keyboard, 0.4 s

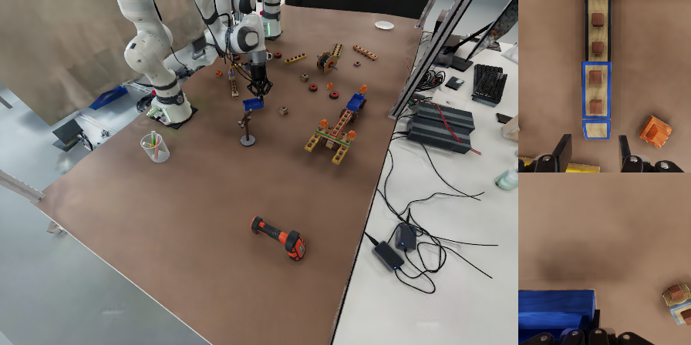R 2 692 911, 11 93 -36, 97 -2 24, 5. L -187 675 1263, 0 100 -2, -98 -1 -19, 46. Camera 765, -1 83 56, 100 2 0

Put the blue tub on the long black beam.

R> d1 f12 w2 x5 L> x1
